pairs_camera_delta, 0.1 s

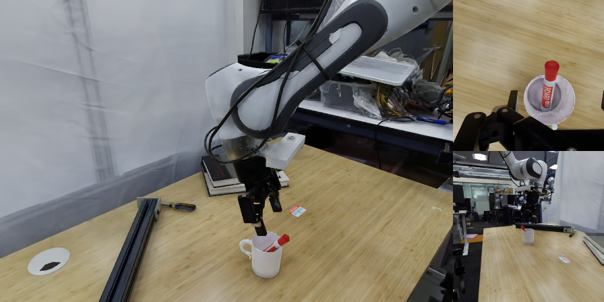R 98 160 680, 32 92 24, -48 37 -79, 88. Camera 573, -1 -91 -42

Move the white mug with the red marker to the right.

position x=-2 y=+0 z=+4 rotation rx=+0.4 ry=-0.6 rz=+0.0
